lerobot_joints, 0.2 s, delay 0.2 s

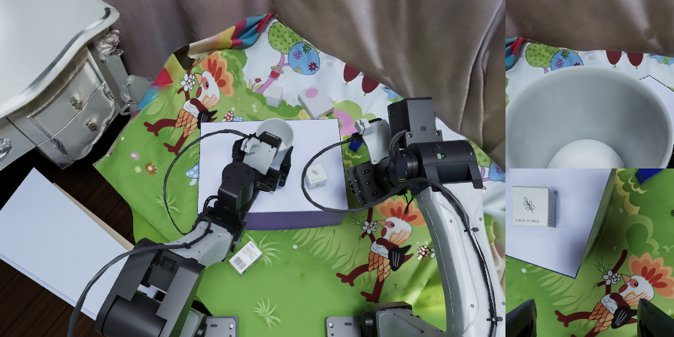R joints 3 73 78 -76 -6 -15, 258 -164 238, 31 11 -94, 34 -94 0, 65. L joints -25 86 27 47 2 1, 374 12 169, 87 -45 -20, -46 -89 -2, 78. Camera -33 51 928, 42 0 -91, -1 -100 -1
{"right_j1.pos": 3.2, "right_j2.pos": 73.2, "right_j3.pos": 77.9, "right_j4.pos": -76.1, "right_j5.pos": -5.5, "right_j6.pos": -15.3, "right_grip.pos": 67, "left_j1.pos": -25.3, "left_j2.pos": 86.0, "left_j3.pos": 27.2, "left_j4.pos": 47.5, "left_j5.pos": 1.9, "left_j6.pos": 1.4, "left_grip.pos": 79}

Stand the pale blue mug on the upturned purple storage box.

{"right_j1.pos": 3.0, "right_j2.pos": 73.2, "right_j3.pos": 78.1, "right_j4.pos": -76.3, "right_j5.pos": -5.7, "right_j6.pos": -15.4, "right_grip.pos": 67, "left_j1.pos": -25.9, "left_j2.pos": 87.1, "left_j3.pos": 26.1, "left_j4.pos": 49.8, "left_j5.pos": -0.1, "left_j6.pos": 0.3, "left_grip.pos": 100}
